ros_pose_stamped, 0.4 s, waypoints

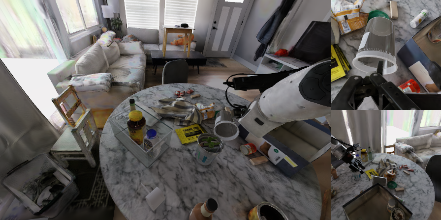R 512 -115 199, 32 -62 -72, -75 -63 21, 68. Camera 431 387 515, 59 -52 -62, -63 -78 5
pose: {position: {x: 0.5123, y: -0.1147, z: 0.1992}, orientation: {x: 0.855, y: -0.357, z: 0.286, w: 0.243}}
gripper: {position: 0.0681}

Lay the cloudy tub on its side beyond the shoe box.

pose: {position: {x: 0.5001, y: -0.1162, z: 0.2287}, orientation: {x: 0.856, y: -0.347, z: 0.278, w: 0.263}}
gripper: {position: 0.0880}
